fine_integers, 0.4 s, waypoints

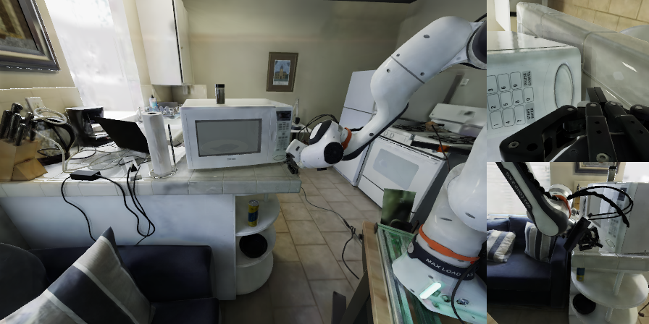R 531 -216 621, 60 -63 -49, -34 35 -87, 2. Camera 323 587 982, 45 -79 -41, -86 -50 2
53142,-21630,62150,-9115,22570,-13181,172

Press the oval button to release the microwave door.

54901,-21736,62773,-9221,22279,-13290,166
